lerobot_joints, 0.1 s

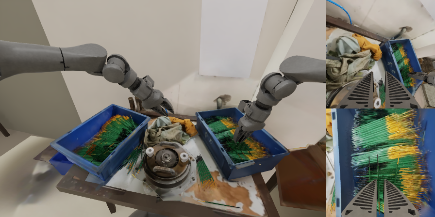R joints 33 -67 -113 -88 127 -67 -31, 382 -375 135, 16 2 -99, 12 -99 0, 17. L joints -31 52 107 -100 -153 34 26, 443 -11 262, 30 -59 -75, -19 -81 56, 31. Base. Camera -116 26 636, 85 -1 -53, 0 -100 2
{"right_j1.pos": 33.3, "right_j2.pos": -67.2, "right_j3.pos": -113.3, "right_j4.pos": -87.6, "right_j5.pos": 126.7, "right_j6.pos": -66.8, "right_j7.pos": -30.9, "right_grip.pos": 14, "left_j1.pos": -31.5, "left_j2.pos": 51.7, "left_j3.pos": 107.0, "left_j4.pos": -99.8, "left_j5.pos": -152.9, "left_j6.pos": 33.8, "left_j7.pos": 25.9, "left_grip.pos": 26, "forward.pos": 0.0, "left.pos": 0.0, "turn_left.pos": 0.0}

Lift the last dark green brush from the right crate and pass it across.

{"right_j1.pos": 37.1, "right_j2.pos": -67.0, "right_j3.pos": -118.2, "right_j4.pos": -86.0, "right_j5.pos": 130.2, "right_j6.pos": -65.8, "right_j7.pos": -32.5, "right_grip.pos": 18, "left_j1.pos": -31.3, "left_j2.pos": 51.6, "left_j3.pos": 107.0, "left_j4.pos": -99.8, "left_j5.pos": -152.8, "left_j6.pos": 33.8, "left_j7.pos": 25.9, "left_grip.pos": 27, "forward.pos": -0.2, "left.pos": 0.1, "turn_left.pos": 0.0}
